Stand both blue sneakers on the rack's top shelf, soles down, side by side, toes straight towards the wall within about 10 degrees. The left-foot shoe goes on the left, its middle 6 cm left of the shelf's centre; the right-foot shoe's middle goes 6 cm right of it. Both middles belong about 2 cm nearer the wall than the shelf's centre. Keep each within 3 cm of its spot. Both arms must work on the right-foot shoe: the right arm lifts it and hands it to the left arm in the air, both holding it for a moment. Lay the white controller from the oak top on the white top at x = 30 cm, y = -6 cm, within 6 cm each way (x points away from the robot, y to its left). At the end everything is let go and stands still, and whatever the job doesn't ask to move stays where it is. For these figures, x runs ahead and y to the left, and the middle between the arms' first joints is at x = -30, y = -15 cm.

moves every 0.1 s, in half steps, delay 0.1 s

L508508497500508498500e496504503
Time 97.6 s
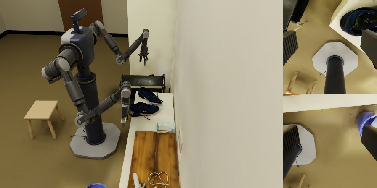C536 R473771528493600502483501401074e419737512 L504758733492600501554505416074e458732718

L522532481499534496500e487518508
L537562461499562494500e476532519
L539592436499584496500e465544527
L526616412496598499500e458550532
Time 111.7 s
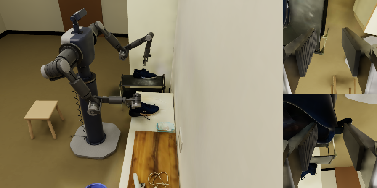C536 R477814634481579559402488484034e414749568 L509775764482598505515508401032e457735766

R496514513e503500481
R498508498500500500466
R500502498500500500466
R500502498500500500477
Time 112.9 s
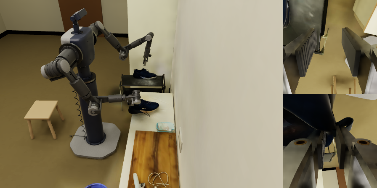C536 R476802639482579559402487487012e414748568 L509775764482598505515508401032e457735766

R503470534502502498490e509496493
R502484526500502500490
R499490522500504500490
R501486524
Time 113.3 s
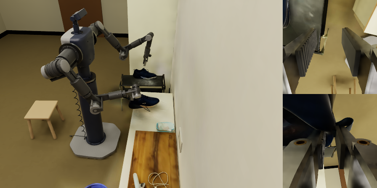C536 R477797645484579560401487490012e416747569 L509775764482598505515508401032e457735766

R502484526502502498490e507496493
R500484528500504500490e509496489
R501488522
R502492514
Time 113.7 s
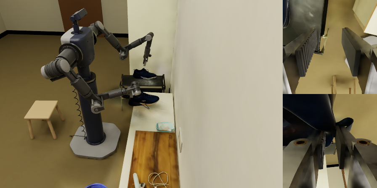C536 R476795651484579560401487492012e416747569 L509775764482598505515508401032e457735766

R500490516502502498490
R499486524e505498493
R500484528500504500490e511494490
R503488522
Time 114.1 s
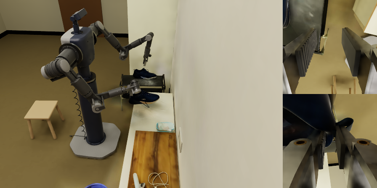C536 R475792656486578561401487494012e417746570 L509775764482598505515508401032e457735766

R501488524500502498490
R502486526
R500484528502504500490e510494497
R498486527e511494490
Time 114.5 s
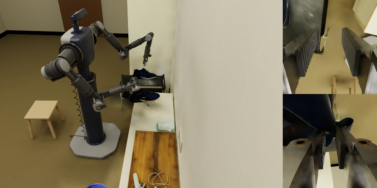C536 R476790660488578561401487497012e418745571 L509775764482598505515508401032e457735766

R501494510
R502490516500502498490
R501488522
R500486526500502498490e513490494
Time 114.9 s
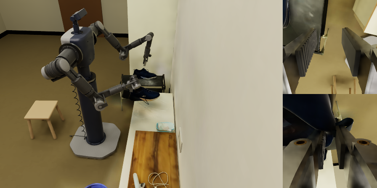C536 R476788664489578562401487499012e420744570 L509775764482598505515508401032e457735766

R499486524e517490490
R502488518500502498490
R502490516
R500492514
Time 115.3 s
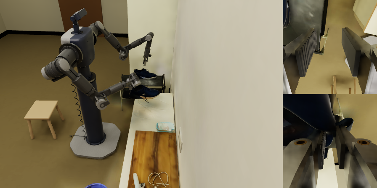C536 R476786668491578562401487502012e421742570 L509775764482598505515508401032e457735766

R498492516500502500490e515490490
R500492516e518488485
R503494508
R503494510
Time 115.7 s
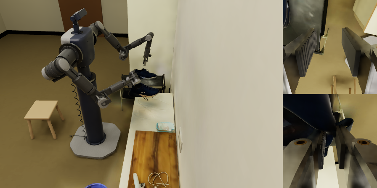C536 R476784672491578562401487502012e423741570 L509775764482598505515508401032e457735766

R501496508
R501494506500502500490e512494486
R499494508e514492482
R503496506
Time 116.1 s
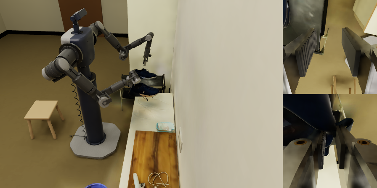C536 R476783674492578562401487503012e425740569 L509775764482598505515508401032e457735766

R503496506
R501496506
R501496506e508494487
R501496506500502498490e512492484
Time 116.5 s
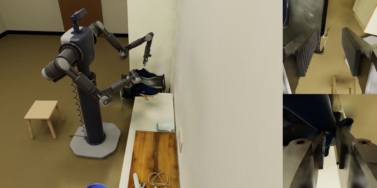C536 R476783674492578562401487504012e426739569 L509775764482598505515508401032e457735766

R502498502
R500498502
R501496504
R501496506
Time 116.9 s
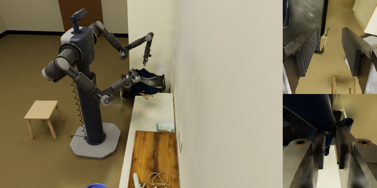C536 R476782675493578562401487505012e428737567 L509775764482598505515508401032e457735766

R501498506e512490488
R501498504e514490484
R502498500
R502498502
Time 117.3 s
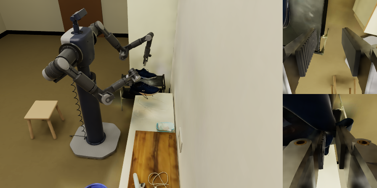C536 R476782677493578562401487504012e429736566 L509775764482598505515508401032e457735766

R501496506500502500490
R501496506
Re509494489
Re508494487
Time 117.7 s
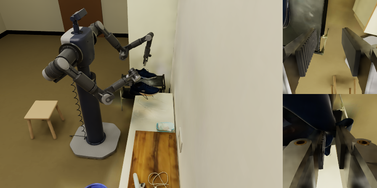C536 R476781678493578562401487506012e430736566 L509775764482598505515508401032e457735766

R503502495
hold
hold
hold
